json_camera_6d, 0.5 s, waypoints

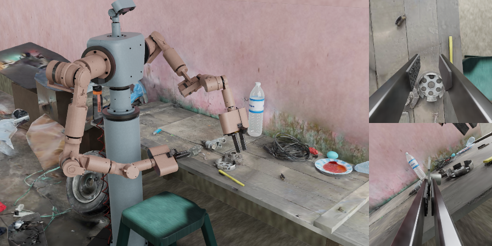R 12 148 1979, 86 -20 46, 44 75 -49, 3. L 265 119 1879, 25 97 3, -78 22 -58, 32. Camera 884, 0 -94 -34
{"right": {"position": [0.012, 0.148, 1.979], "rotation": [0.249, -0.630, -0.736, 0.438, 0.751, -0.494], "gripper": 0.003}, "left": {"position": [0.265, 0.119, 1.879], "rotation": [0.573, -0.121, -0.811, -0.780, 0.223, -0.584], "gripper": 0.032}}

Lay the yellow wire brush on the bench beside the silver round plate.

{"right": {"position": [0.017, 0.155, 1.963], "rotation": [-0.278, -0.961, 0.005, 0.526, -0.157, -0.836], "gripper": 0.000}, "left": {"position": [0.268, 0.116, 1.885], "rotation": [0.577, -0.113, -0.809, -0.779, 0.224, -0.586], "gripper": 0.032}}
